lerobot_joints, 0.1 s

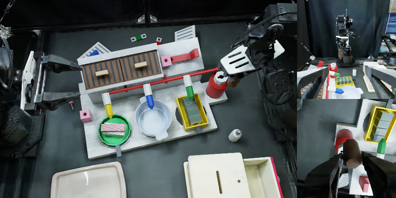R joints -10 -23 26 1 86 -119, 42 -228 221, 0 0 -100, -35 94 0, 28. L joints 1 -55 68 3 -16 -3, 5 177 308, -1 -100 3, -100 1 1, 63. Camera -283 18 805, 42 0 -91, -5 -100 -2
{"right_j1.pos": -10.2, "right_j2.pos": -23.0, "right_j3.pos": 25.5, "right_j4.pos": 1.0, "right_j5.pos": 85.9, "right_j6.pos": -119.4, "right_grip.pos": 44, "left_j1.pos": 1.0, "left_j2.pos": -55.4, "left_j3.pos": 68.3, "left_j4.pos": 3.4, "left_j5.pos": -15.5, "left_j6.pos": -3.2, "left_grip.pos": 100}

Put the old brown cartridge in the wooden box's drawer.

{"right_j1.pos": -3.7, "right_j2.pos": -24.6, "right_j3.pos": 26.0, "right_j4.pos": 0.9, "right_j5.pos": 87.2, "right_j6.pos": -116.6, "right_grip.pos": 0, "left_j1.pos": 1.0, "left_j2.pos": -55.4, "left_j3.pos": 68.3, "left_j4.pos": 3.4, "left_j5.pos": -15.5, "left_j6.pos": -3.2, "left_grip.pos": 100}
